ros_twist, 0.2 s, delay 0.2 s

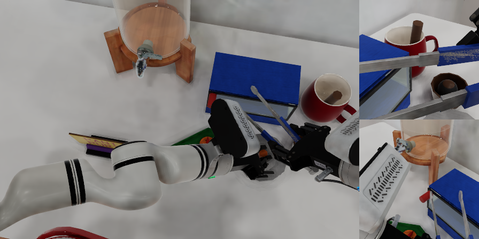R 349 -185 169, 49 49 -72, 71 -71 0, 44. L 353 -165 62, 36 -66 -66, -87 -49 2, 17. Camera 115 -27 754, 39 5 -92, 12 -99 0

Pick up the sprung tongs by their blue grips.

right_twist: {linear: {x: 0.003, y: 0.001, z: 0.003}, angular: {x: 0.00, y: 0.00, z: 0.00}}
right_gripper: {position: 0.043}
left_twist: {linear: {x: -0.001, y: -0.003, z: 0.000}, angular: {x: -0.01, y: 0.00, z: 0.00}}
left_gripper: {position: 0.002}
